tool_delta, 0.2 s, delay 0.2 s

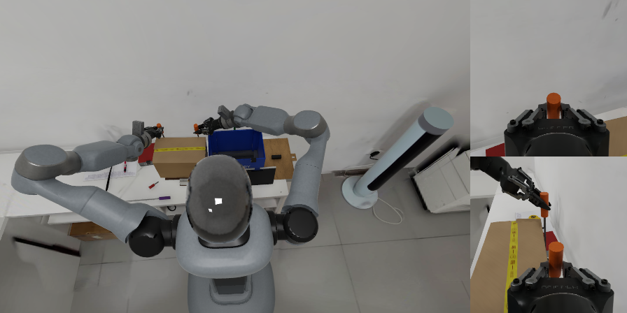R -206 1055 754, -84 54 11, 12 0 99, 21. L -380 1032 760, 15 61 78, 98 1 -19, 22. Camera 1323, 0 87 50, 100 0 0

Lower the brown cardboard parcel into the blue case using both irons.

R548501471500501500479 L541498468500500500478
